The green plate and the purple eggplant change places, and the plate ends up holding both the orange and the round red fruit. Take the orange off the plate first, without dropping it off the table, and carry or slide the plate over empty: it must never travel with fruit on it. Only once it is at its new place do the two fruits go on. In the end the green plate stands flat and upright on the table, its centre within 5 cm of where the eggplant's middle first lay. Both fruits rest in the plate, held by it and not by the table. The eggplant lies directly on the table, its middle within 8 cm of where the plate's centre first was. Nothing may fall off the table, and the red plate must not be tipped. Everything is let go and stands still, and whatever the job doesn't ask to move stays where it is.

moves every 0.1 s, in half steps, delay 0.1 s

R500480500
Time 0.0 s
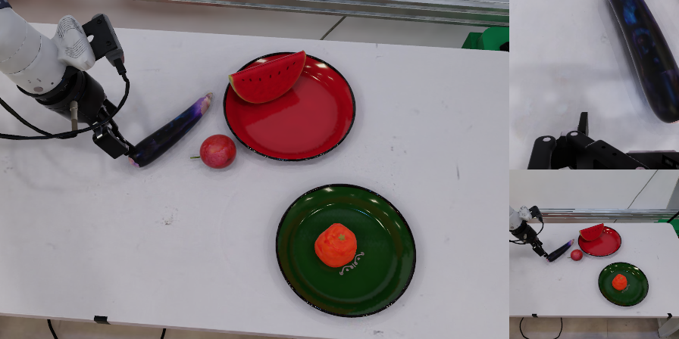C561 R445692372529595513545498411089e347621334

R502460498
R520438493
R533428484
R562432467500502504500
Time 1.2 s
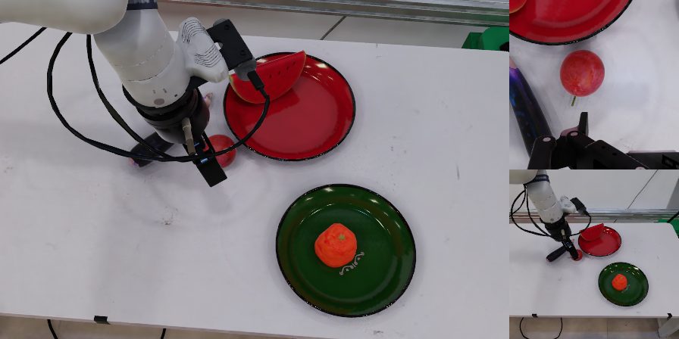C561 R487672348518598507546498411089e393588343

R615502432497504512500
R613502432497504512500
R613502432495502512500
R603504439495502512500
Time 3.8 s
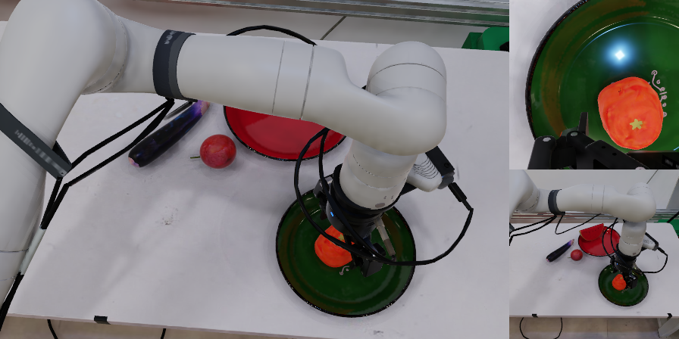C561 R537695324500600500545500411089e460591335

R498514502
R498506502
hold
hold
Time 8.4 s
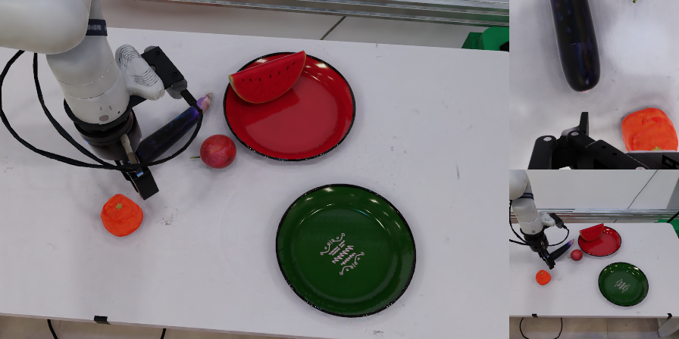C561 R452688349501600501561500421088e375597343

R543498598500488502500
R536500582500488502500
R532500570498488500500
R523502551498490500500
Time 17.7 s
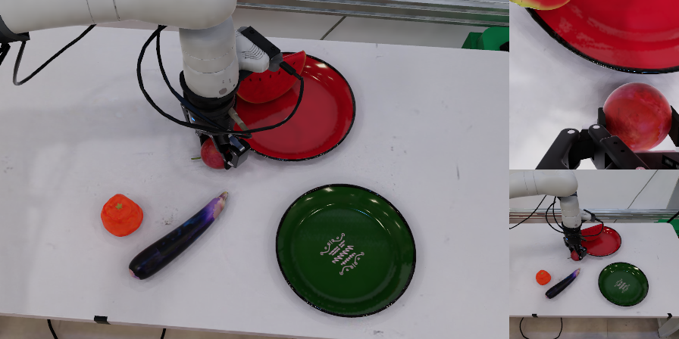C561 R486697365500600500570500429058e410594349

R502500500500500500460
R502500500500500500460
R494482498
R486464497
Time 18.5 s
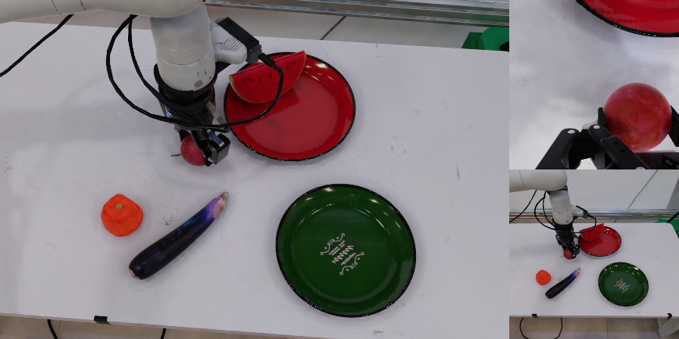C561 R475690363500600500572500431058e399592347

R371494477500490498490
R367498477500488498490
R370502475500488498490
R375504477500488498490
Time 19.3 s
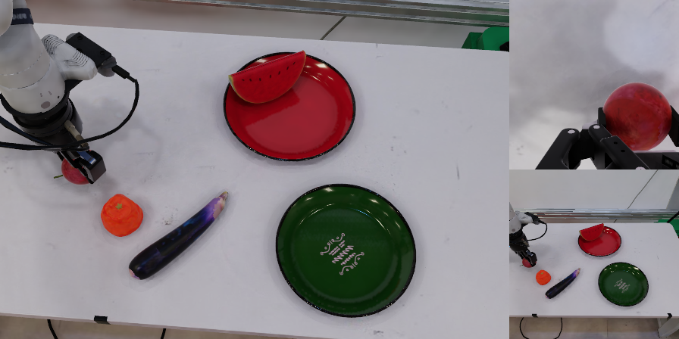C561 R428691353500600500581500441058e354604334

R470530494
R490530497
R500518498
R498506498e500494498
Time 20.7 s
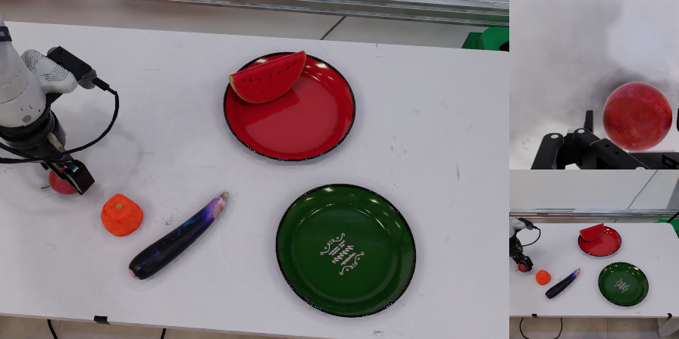C561 R422696352501600500582499442084e348609331

R532440494500498498500
R555434485498496494500
R591444473495490486500
R616460466493484478500e534456502
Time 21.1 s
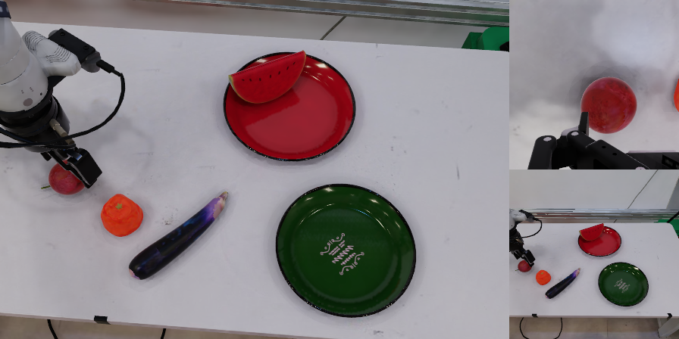C561 R430685349504600498583495445088e352602332

R628478461491484472500e524474505
R630488461490480468500
R632496457488480469500
R632500457488480469500
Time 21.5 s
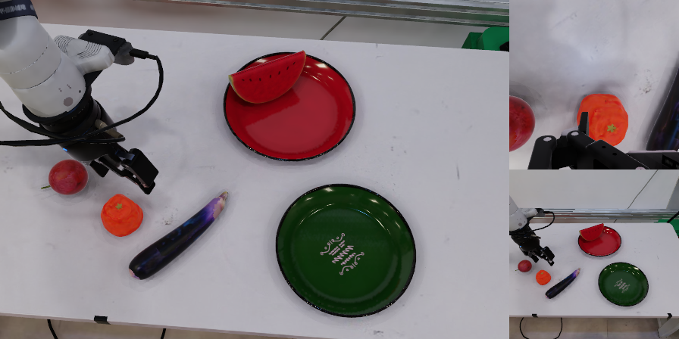C561 R457680341525597494587474458088e357598333

R632502457488480469500
R632502457488480469500
R622504462488480469500
R608506464488482471500
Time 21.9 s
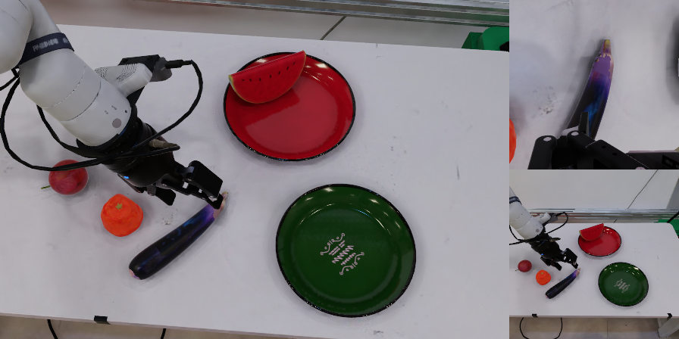C561 R485680333548587491584452475088e360599336

R565506477493488480500
R551510481493488480500
R563512483491484474500
R543526486493488480500
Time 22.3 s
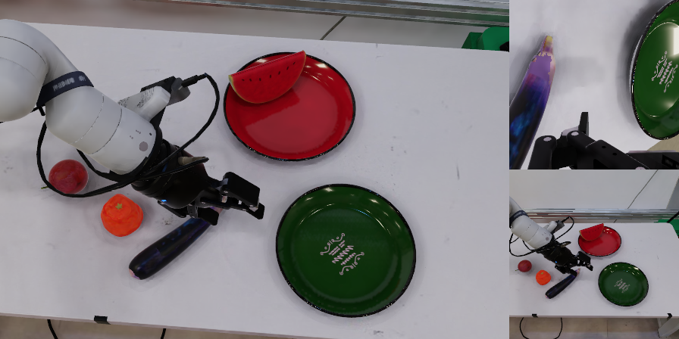C561 R500681328563577493576436488088e360602338

R518534493495492486500
R504522498498496494500
R500508498
hold
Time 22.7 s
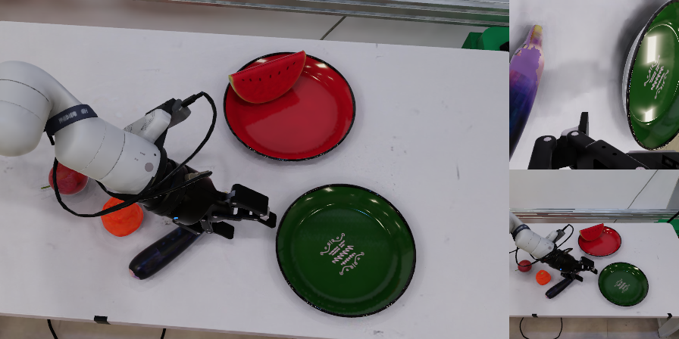C561 R504686326569572494571430494088e359607339

hold
hold
hold
R514510501500500500460
R526524501500500498460
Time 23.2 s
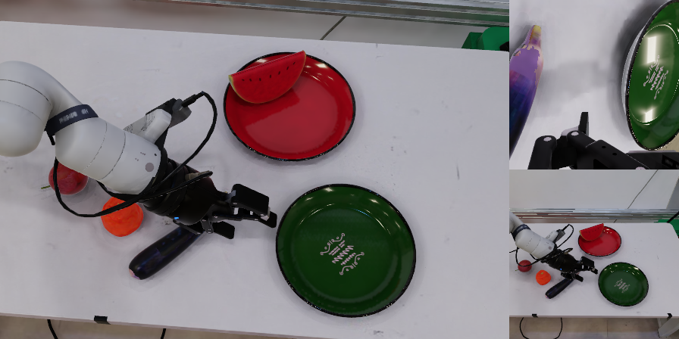C561 R505686326570571494571430494083e360607339

R530534496500500500460
R528534495500500500469
R524526495500502500481
R516522497500502502491
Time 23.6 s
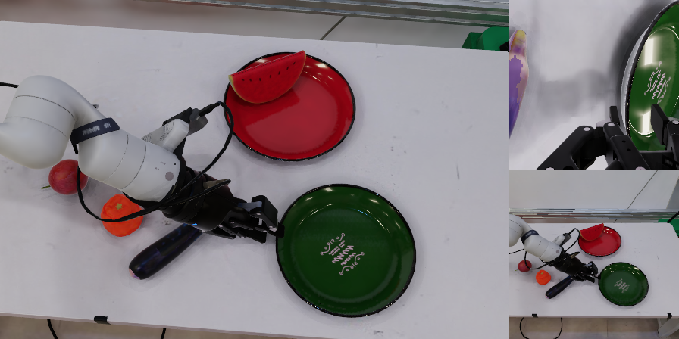C561 R511691326570571494571429494036e365606342

R514516499
R514514499
R512516499
R512516499
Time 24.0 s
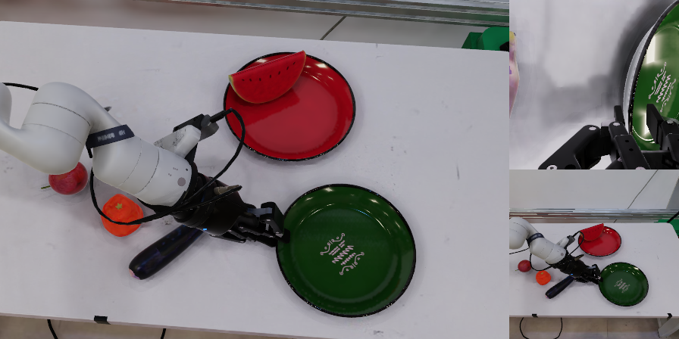C561 R514695326570571494571430493028e370605344

R508510500
R502504500
hold
hold
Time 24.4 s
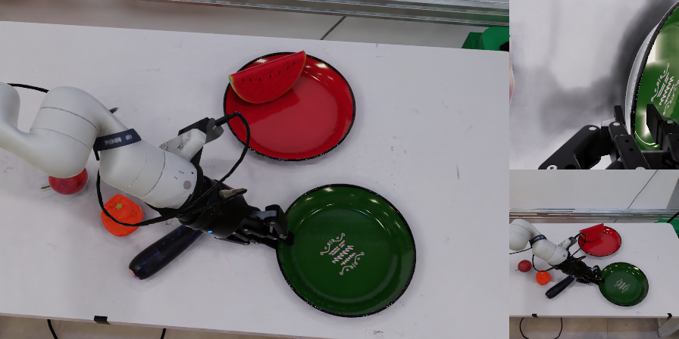C561 R515696325570571494571430493028e372605345

R500500502498498500473
R500500502498498500473
R500502500500500500484
R500500500500500500495
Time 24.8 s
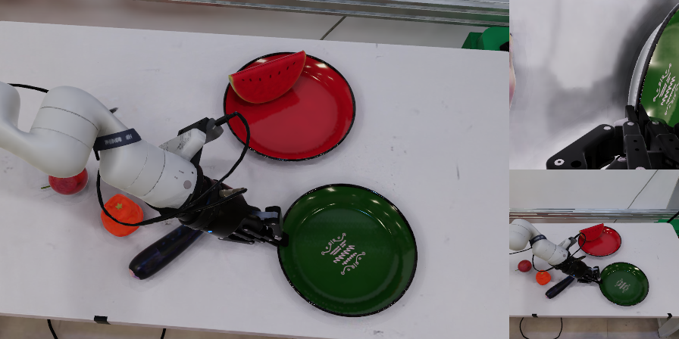C561 R515697325570571494571430494006e372605345

R500500500500500500495
R500500500500500500495
R500478500
R498456500
R496424508
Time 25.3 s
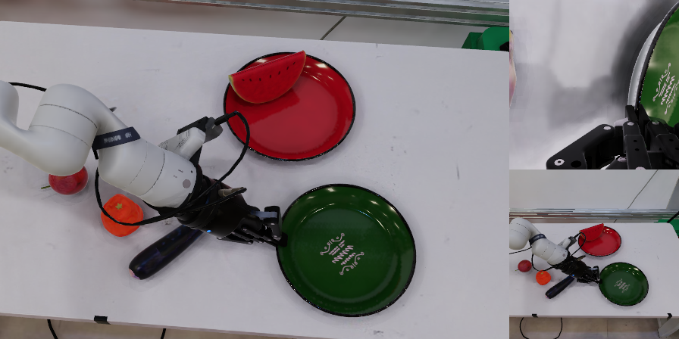C561 R515695325569572493572431494006e371604344

R493404512
R473386527
R452382541
R425402560500496494495
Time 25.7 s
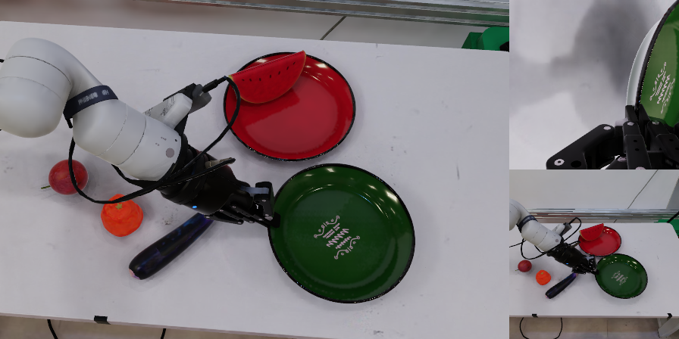C561 R511680327568573493572431493006e366601340

R407424569500498494495
R392458576
R392474578
R388488578
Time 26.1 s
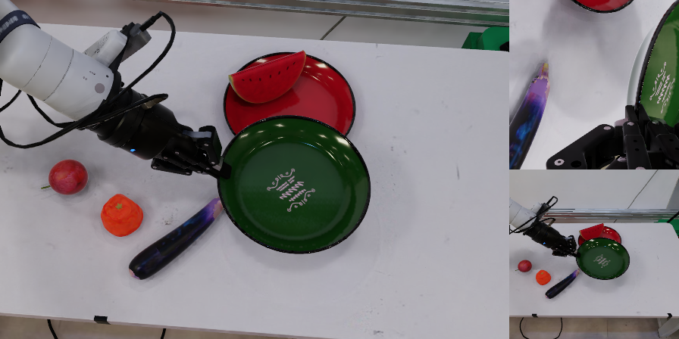C561 R492666340569572493571430492006e349610333

R388490578498496496495
R388492578498496496495
R388492576
R388494576
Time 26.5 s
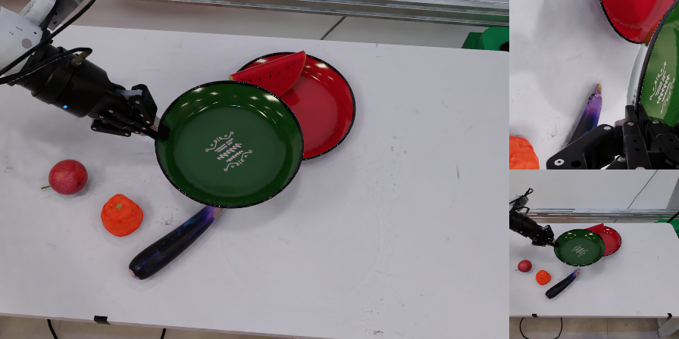C561 R465665357570572493571430493006e337625326

R388494576
R388494576
R390492576
R425542554
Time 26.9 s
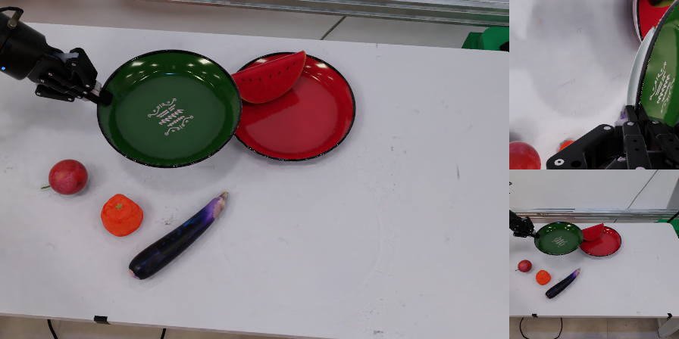C561 R442665373570571493571430493006e333631323

R458592530
R478614509498498498495
R492606502
R500584498
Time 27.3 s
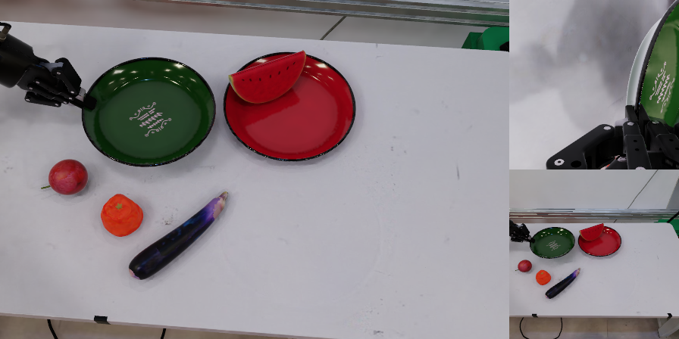C561 R433683379571571494570429494006e330638320

R500570500
R504546500
R504532498
R502514500
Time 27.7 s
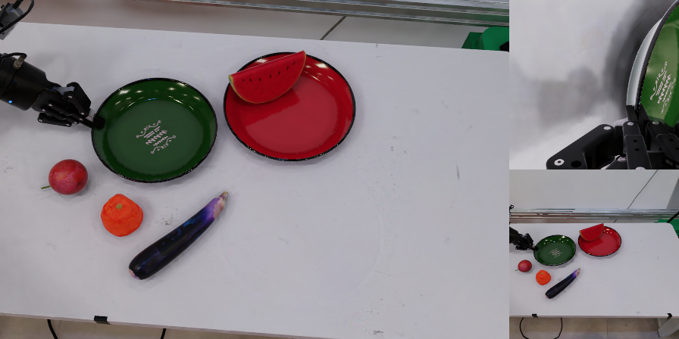C561 R433696379571570494570429494006e328642317

R500508498
hold
hold
hold
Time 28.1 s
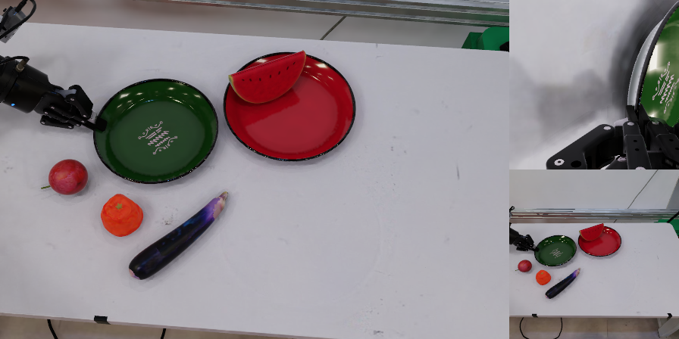C561 R433697379571570494570428494006e328643317

hold
R494496500498500500540
R490490501500500500540
R486484503500500500540
R482480503500500500540
R472460505502502504540
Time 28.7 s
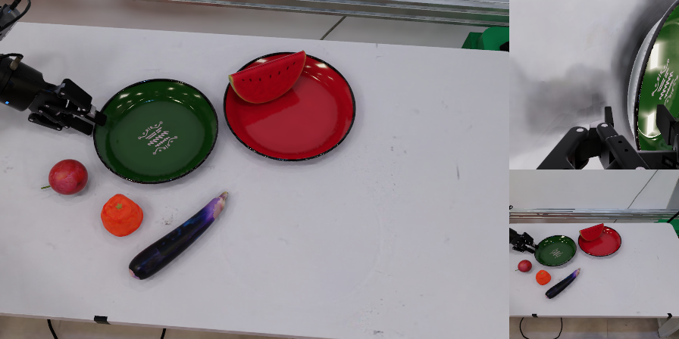C561 R431695379571570493570429495052e328642317

R466440506504504508530
R476442471509512528514
R487454435512518545500
R494468416517524555500
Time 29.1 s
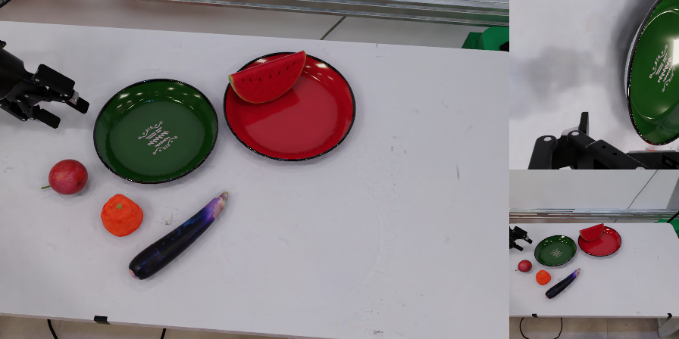C561 R425686374560580492579440490088e330637320

R492484416517526557500
R490494428517526559500
R491496440517526559500
R494496454513522547500
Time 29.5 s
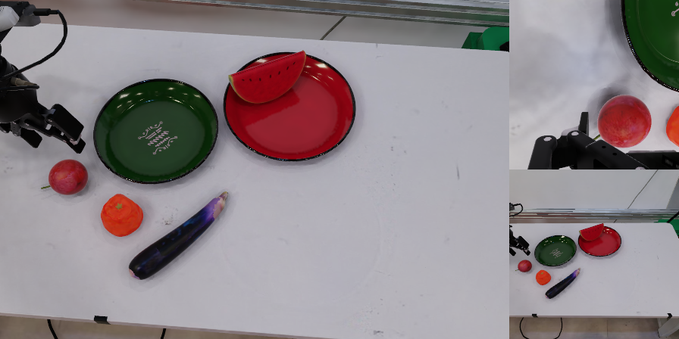C561 R423684358522597495593478471088e339620327

R496496466510516538500
R497498482505508520500e536440506
R500498496502504506500e512468495
R500496502
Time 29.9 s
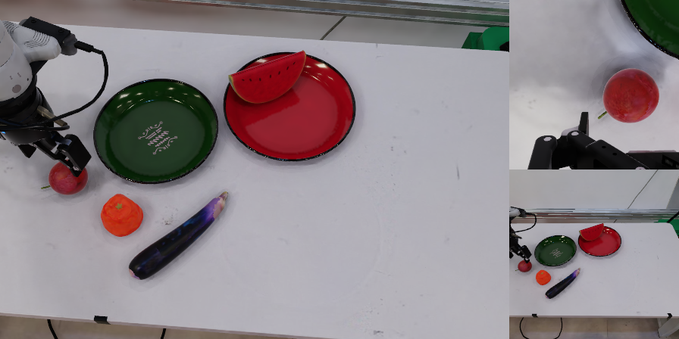C561 R422684352500600499592499462088e350605331

hold
hold
hold
R506518500
R512540499
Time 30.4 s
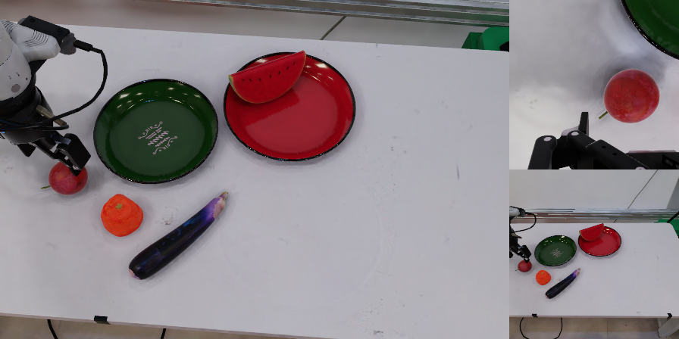C561 R422684352500600500592500462088e349604331

R508546498
R502540498
R500532498e498500498
R498526498e498498496
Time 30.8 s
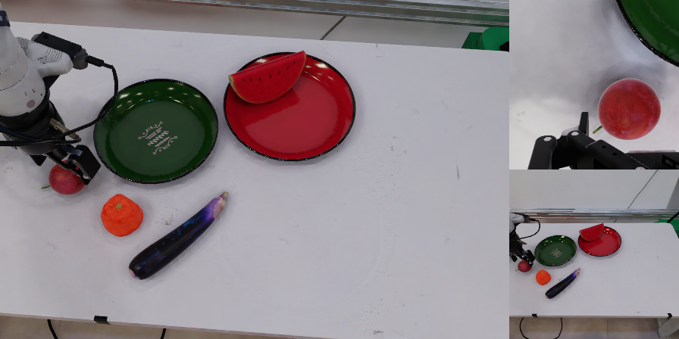C561 R423692352500600500592500462088e350606332

R498520502
R500522502
R500516498
R500506498
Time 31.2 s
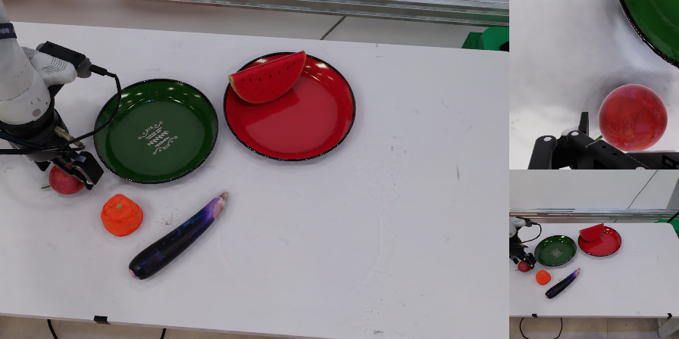C561 R423696352500600500592500462088e349606331

hold
hold
R500500500500500502460
R500500500502500502460
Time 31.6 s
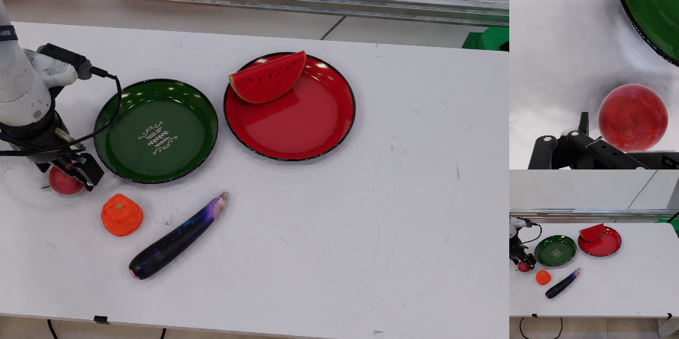C561 R423697352500600500592500462083e349607331

R500500502502500500460
R500500500500500500460
R500500500500500500460
R500500500500500500460
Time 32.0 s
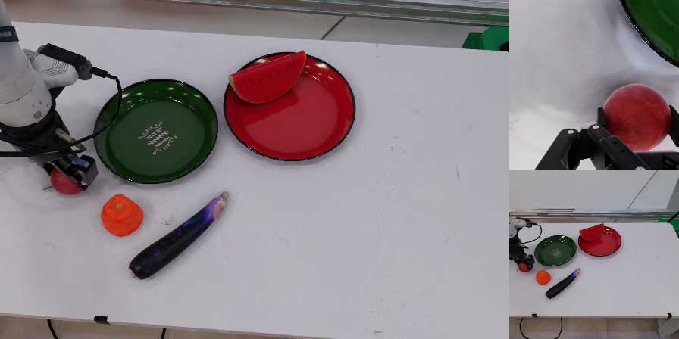C561 R423697352500600500592500462059e349606331

R500500500500500500460
R500478500
R500454502
R517432519
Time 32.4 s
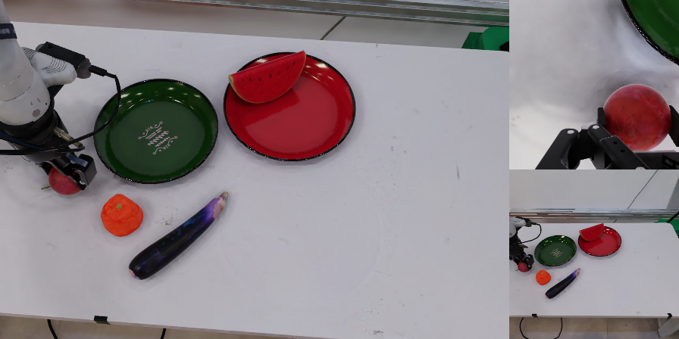C561 R423696351500600500592500462059e349606331

R532424534
R562450567
R583480590
R591502599
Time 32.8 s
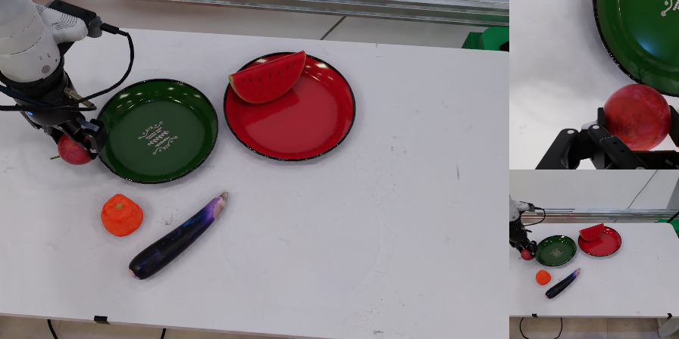C561 R432683362501600500592500462059e360596334

R593506601e620468544
R583518588e612484538
R574528576
R549546552
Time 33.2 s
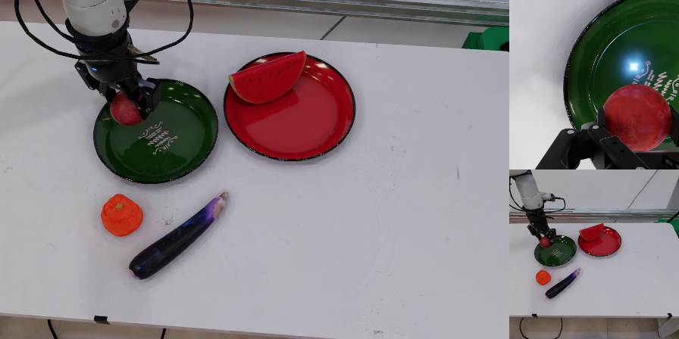C561 R450685381500600500592500462059e381591342

R532556532
R513548513
R504536504
R500518500
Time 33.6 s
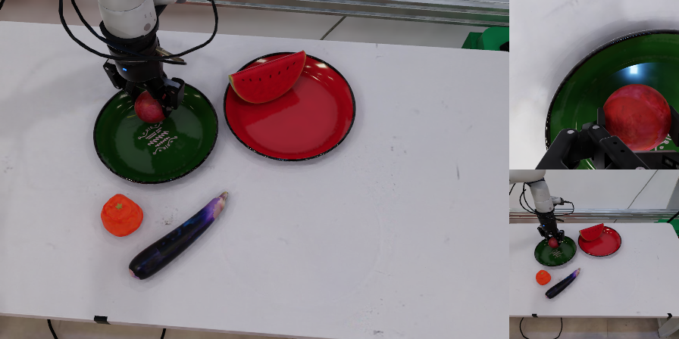C561 R456694387500600500592500462059e389595347

R498508500
hold
hold
R498498500500500500531
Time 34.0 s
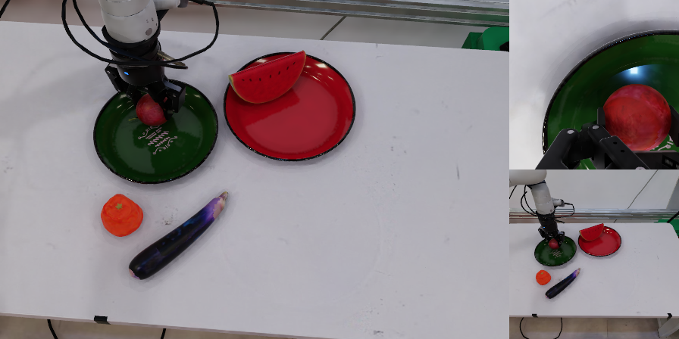C561 R456695387500600500592500462059e389595347

R498496500500500500531
R498480498500500500526
R500466494500500500508
R498458468
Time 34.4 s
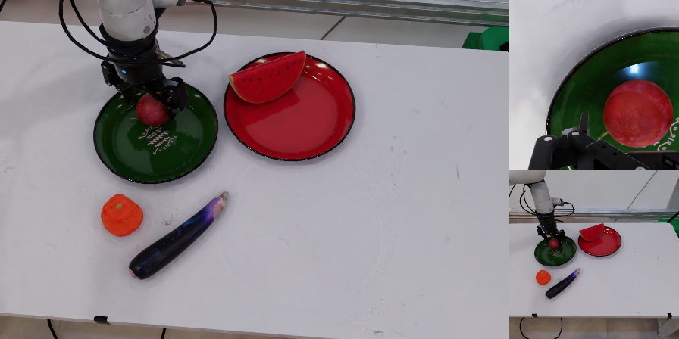C561 R455693387500600500592500462088e388595346

R495458444
R488466417
R483474399
R480484387
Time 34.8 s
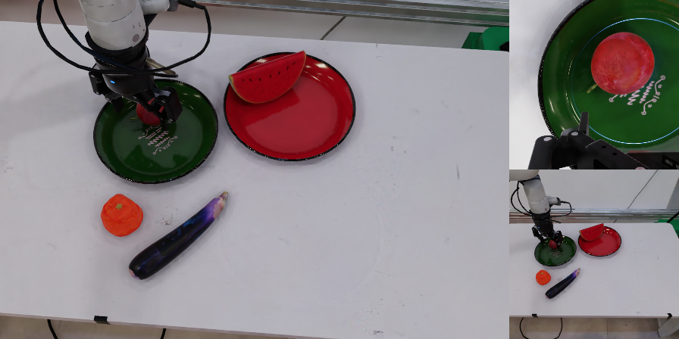C561 R453686373499600500593501462088e383590342

R480490387
R481494397
R483496407
R488498423
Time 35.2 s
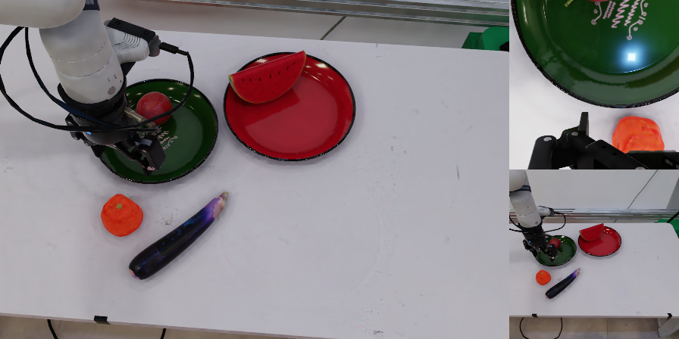C561 R449685351499600500593501462088e374587337

R491498434
R491498452
R494498462
R497498480
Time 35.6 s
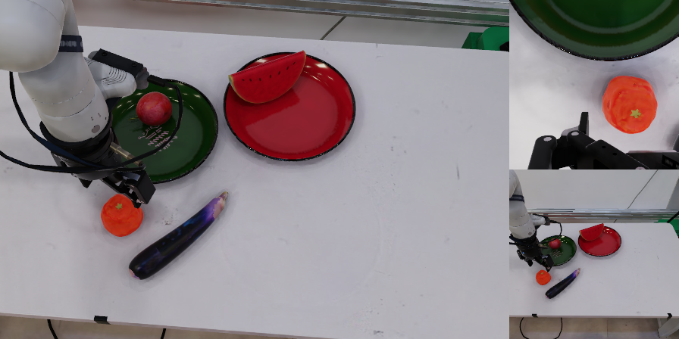C561 R447685338499600500592500462088e370586334

R500498494
hold
hold
R502520500
R504540500
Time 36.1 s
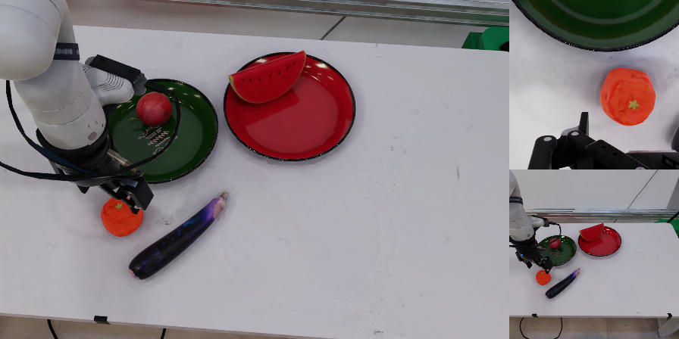C561 R447685337500600500592500462088e370586334

R500546498
R500538500
R500530500
R498526498
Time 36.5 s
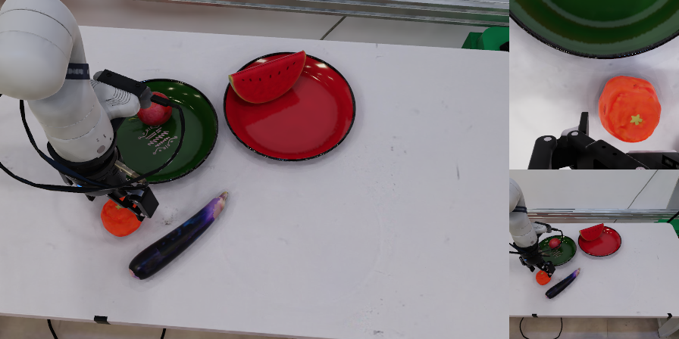C561 R447693337500600500592500462088e370588336

R498524498
R498524500
R500514500
R500504498
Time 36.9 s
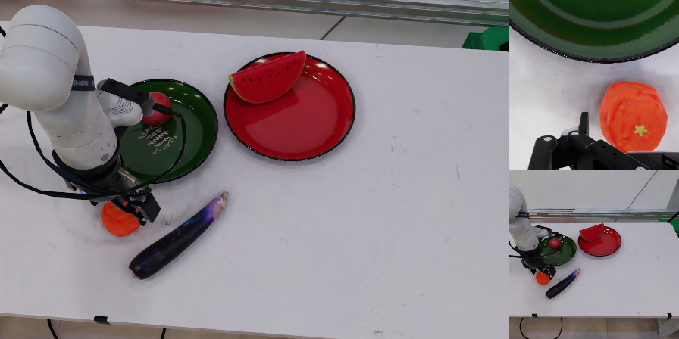C561 R447698337500600500592500462088e370590337

hold
hold
R500500500500500500460
R500500500500500500460
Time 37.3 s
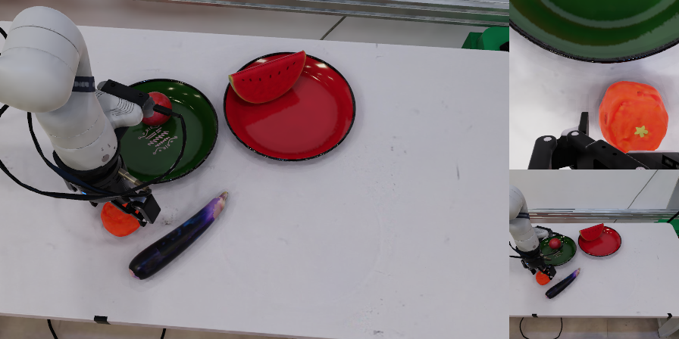C561 R447698337500600500592500462083e371590337

R500500500500500500460
R500500500500500500460
R500500500500500500460
R500500500500500500460
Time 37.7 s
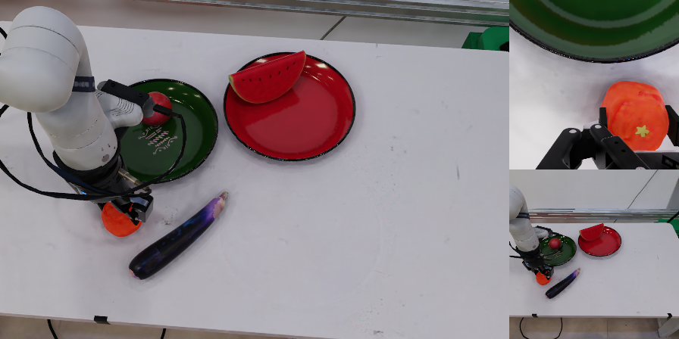C561 R447698337500600500592500462056e371590337

R500500500500500500460
R500478500
R500456502
R509434524
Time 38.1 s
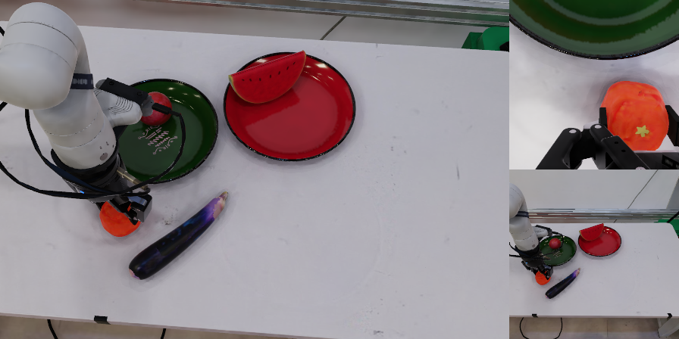C561 R447695336500600500592500462056e371589337

R514424541
R528450581
R538482610
R536514608
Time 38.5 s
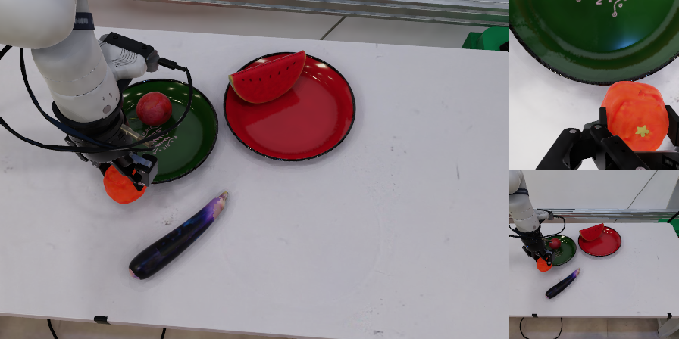C561 R450684345500600500592500461056e373585336

R531530595
R521548561
R512558533
R503550512
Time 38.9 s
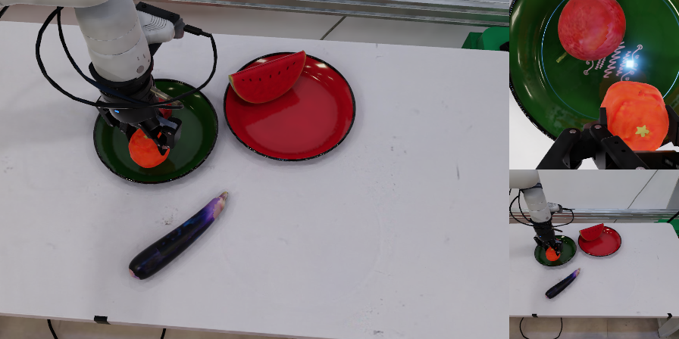C561 R457690365500600500592500462056e383589342

R500538506
R498518500
R498506500
hold
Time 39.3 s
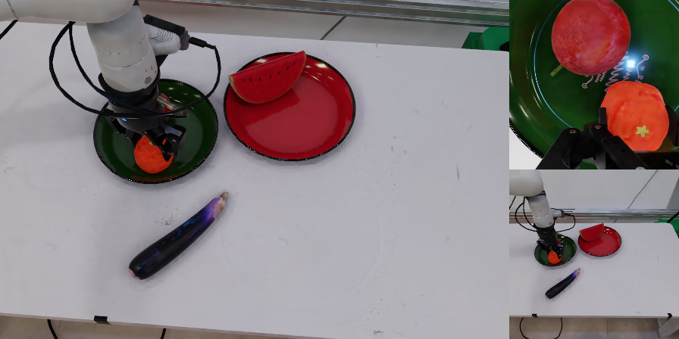C561 R457696366500600500592500462056e384592344

hold
R498498502500500498534
R498496502500500498534
R500480498500500500529
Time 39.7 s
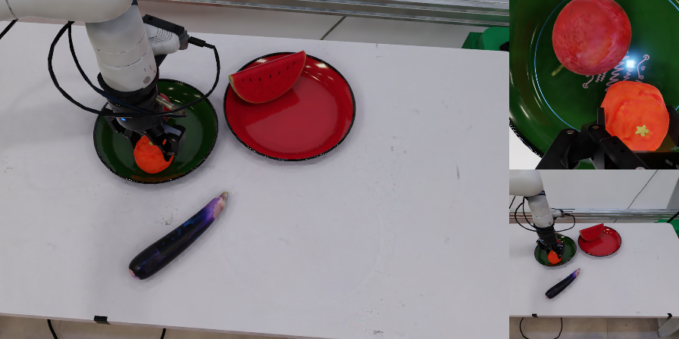C561 R457696366500600500592500462069e383592343

R504464494500500500511
R516456467502504500500
R523458443502506500500
R533472412500518500500
